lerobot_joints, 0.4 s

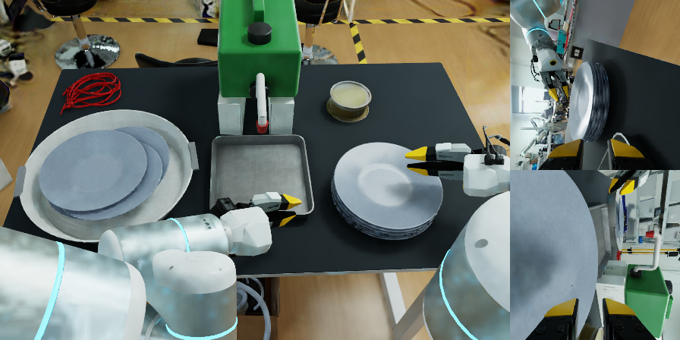R joints -94 99 -47 110 -7 42 -125, 675 -337 109, 34 86 -39, 16 36 92, 25. L joints 38 66 80 137 23 137 121, 556 -61 102, 42 -82 -38, -28 28 -92, 24. Camera 57 38 845, 63 -2 -78, -2 -100 1
{"right_j1.pos": -94.1, "right_j2.pos": 98.6, "right_j3.pos": -46.7, "right_j4.pos": 110.4, "right_j5.pos": -7.2, "right_j6.pos": 42.3, "right_j7.pos": -124.7, "right_grip.pos": 18, "left_j1.pos": 37.6, "left_j2.pos": 66.0, "left_j3.pos": 79.9, "left_j4.pos": 137.1, "left_j5.pos": 22.7, "left_j6.pos": 136.6, "left_j7.pos": 121.0, "left_grip.pos": 17}

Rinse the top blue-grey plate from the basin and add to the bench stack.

{"right_j1.pos": -92.7, "right_j2.pos": 99.1, "right_j3.pos": -46.5, "right_j4.pos": 112.5, "right_j5.pos": -7.1, "right_j6.pos": 44.5, "right_j7.pos": -124.9, "right_grip.pos": 17, "left_j1.pos": 43.3, "left_j2.pos": 69.0, "left_j3.pos": 77.6, "left_j4.pos": 137.9, "left_j5.pos": 25.1, "left_j6.pos": 131.9, "left_j7.pos": 119.4, "left_grip.pos": 17}
